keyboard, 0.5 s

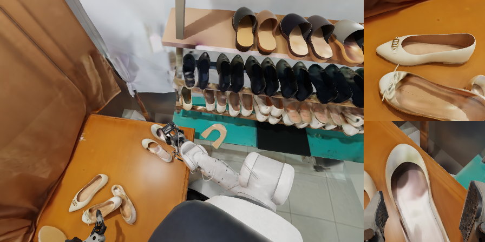R -69 804 305, -54 47 70, 78 -2 62, 70. L -398 743 -122, -72 24 65, 66 -2 75, 120. Camera 953, 0 91 42, 100 0 0

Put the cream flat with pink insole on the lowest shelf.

R> a98 r1 s87 k2 q22 l3 x1
